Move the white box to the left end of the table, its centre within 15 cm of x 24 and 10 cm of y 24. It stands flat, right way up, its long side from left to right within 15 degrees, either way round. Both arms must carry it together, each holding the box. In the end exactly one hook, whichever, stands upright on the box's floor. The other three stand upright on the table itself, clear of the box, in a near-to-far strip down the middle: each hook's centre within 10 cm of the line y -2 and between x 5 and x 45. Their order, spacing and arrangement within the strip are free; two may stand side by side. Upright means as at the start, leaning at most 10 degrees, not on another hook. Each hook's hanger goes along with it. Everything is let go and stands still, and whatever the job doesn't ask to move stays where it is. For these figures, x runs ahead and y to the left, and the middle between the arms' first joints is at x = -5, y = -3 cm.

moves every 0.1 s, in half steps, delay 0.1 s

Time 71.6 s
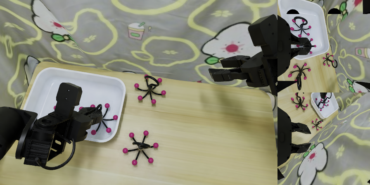C569 R560641323466582546580501560046e623596231 L465664294519586547593500462008e368590243

L500470498
L501450506
L501442508
L501448508
L501456508
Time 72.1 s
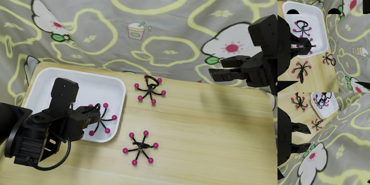C569 R560641323466582546580501560046e623596231 L465656292519587545592499461008e368590241

L501474506
L499488508
L499496504
L501496504
L501496504
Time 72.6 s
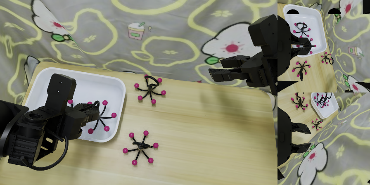C569 R560641323466582546580501560046e623596231 L465652293520587546592500461008e368589241

L501496504
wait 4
L500476500
L500450500
L515424506502506500492
L532412507504512499492
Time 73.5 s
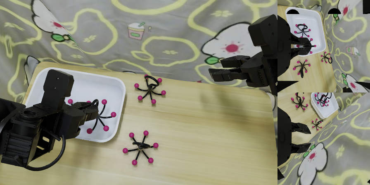C569 R560641323466582546580501560046e623596231 L466646292520587544592499461008e369586243

L571438510506526501492
L605470509504540499492
L620492502500546500492
L620500502500546502492
L622504500500546502492
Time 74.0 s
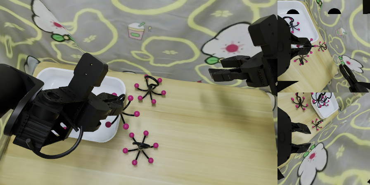C569 R560641323466582546580501560046e623596231 L488635293533586538576500435008e381568260

L622504502500546500492
L620510502500546500492
L618516502498544500492e613468558
L589548501498534500492e591496550
L560576504500522502492
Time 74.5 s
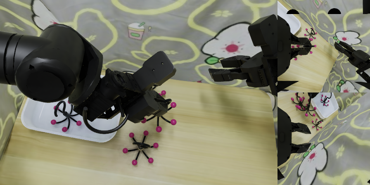C569 R560641323466582546580501560046e623596231 L519638292546586522544500410008e407557278

L526600496496510503492
L509600494
L497586494
L495568495
L498546498
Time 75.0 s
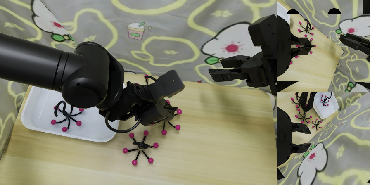C569 R560641323466582546580501560046e623596231 L525658293547586519537500407008e416566286

L498538498
L498522498498500500524
L496512499498500500524
L498504500500500500521
L498504498500500500509
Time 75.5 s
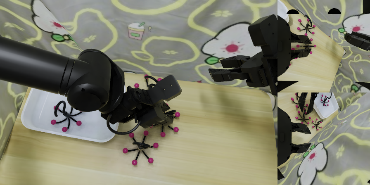C569 R560641323466582546580501560046e623596231 L525664293547586519537500407026e417570287

L498504498
L498506498
L500504498
hold
hold
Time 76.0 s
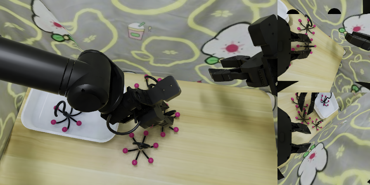C569 R560641323466582546580501560046e623596231 L524664292547586519537500407031e416569287

hold
L500474500
L500450500
L495416509502500498511
L486404511502500498511
L457412532505500495513
L428430544505500493507
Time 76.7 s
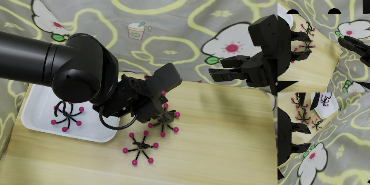C569 R560641323466582546580501560046e623596231 L521649294547586518537499407041e411563282

L408458554505500491506
L404474555505500491500
L421488540503498493500
L444490528
L473496511
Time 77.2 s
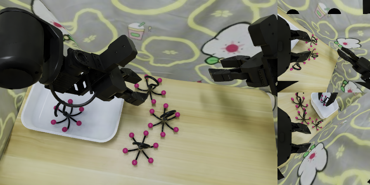C569 R560641323466582546580501560046e623596231 L501641305553582521537500407048e390565270

L491496506
hold
hold
hold
hold
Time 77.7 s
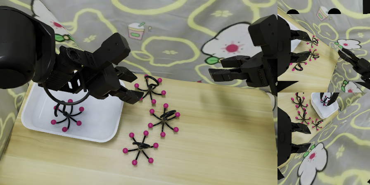C569 R560641323466582546580501560046e623596231 L499641306553582521537500407048e388566268

hold
hold
hold
hold
hold
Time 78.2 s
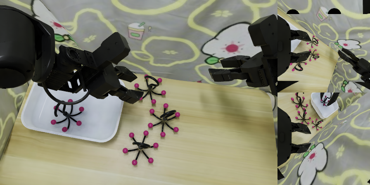C569 R560641323466582546580501560046e623596231 L499640306553582521537500407048e388566268

hold
hold
hold
hold
hold
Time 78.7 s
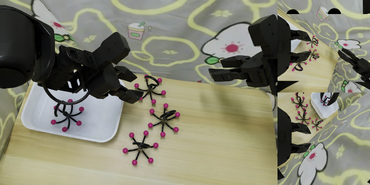C569 R560641323466582546580501560046e623596231 L499640306553582521537500407048e388566268

done
